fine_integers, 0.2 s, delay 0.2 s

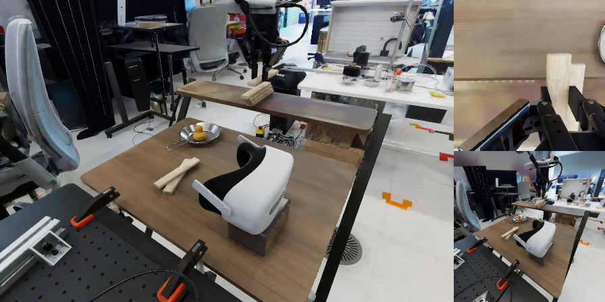R 739 -3 225, 0 1 -100, -6 100 1, 23. Camera 196 -318 404, 65 52 -55, 60 -80 -4
73869,-344,22528,882,-31364,-123,2349

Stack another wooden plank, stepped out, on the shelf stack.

74034,1756,21316,843,-31377,-77,28
